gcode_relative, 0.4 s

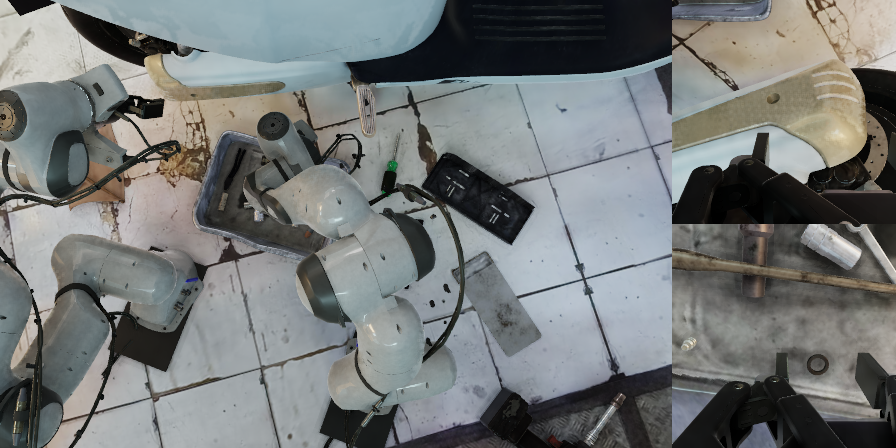R 379 93 30, -3 -1 -100, -26 97 0, 55. L 348 367 394, 48 -1 -88, -3 100 -2, 88. Camera 118 -171 1338, 13 8 -99, 35 -94 -3

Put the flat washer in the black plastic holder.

T1 G91 G1 X-0.1 Y0.4 Z-9.1 A-0.1 B0.2 C0.1 S55.1
